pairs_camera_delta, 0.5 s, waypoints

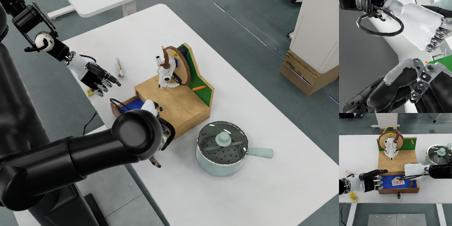R -47 47 1110, 8 57 81, -52 -67 53, 25, tips -67 134 179, -67 174 195, -65 125 143, -84 131 130, -103 137 119. L -170 -98 1034, 90 23 -38, 31 28 91, 24, tips 38 115 195, 41 172 209, 45 124 154, 66 127 145, 87 134 139. Camera 998, 0 -59 -81

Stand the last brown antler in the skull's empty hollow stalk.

R: position x=-2 y=+18 z=+21 rotation rx=-0.3 ry=-0.4 rz=+0.2 grip=+6 thumb thumb_x=+0 thumb_y=+1 thumb_z=+0 index index_x=+0 index_y=+0 index_z=+0 | L: position x=-1 y=+1 z=+0 rotation rx=+0.0 ry=+0.0 rz=-0.2 grip=+6 thumb thumb_x=+0 thumb_y=+0 thumb_z=+0 index index_x=+0 index_y=-1 index_z=+0
